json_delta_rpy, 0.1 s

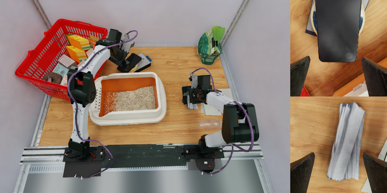R 296 -280 21, 52 13 -85, 14 -99 -6, 88. L 495 123 110, 40 -32 -86, -63 -78 -1, 88. Camera -182 22 934, 48 -3 -87, -3 -100 2

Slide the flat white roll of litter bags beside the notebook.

{"right": {"position": {"x": 0.4, "y": 0.0, "z": -2.2}}}
